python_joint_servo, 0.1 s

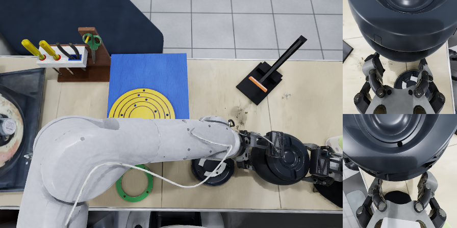R joints -64 28 42 -111 -46 -52 -13, 277 -383 71, 16 56 -81, 97 -25 2, 100. L joints -32 -100 39 -89 -18 -12 -4, 304 -230 72, -7 -69 -72, -99 11 -1, 93. Camera 240 37 753, 28 0 -96, 1 -100 0
right.servo_j([-1.122, 0.488, 0.737, -1.944, -0.808, -0.902, -0.227])
right.gripper.move(0.100)
left.servo_j([-0.558, -1.739, 0.677, -1.550, -0.310, -0.217, -0.077])
left.gripper.move(0.093)

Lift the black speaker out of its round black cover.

right.servo_j([-1.191, 0.458, 0.745, -1.935, -0.830, -0.853, -0.283])
right.gripper.move(0.086)
left.servo_j([-0.498, -1.780, 0.684, -1.499, -0.288, -0.220, -0.038])
left.gripper.move(0.086)
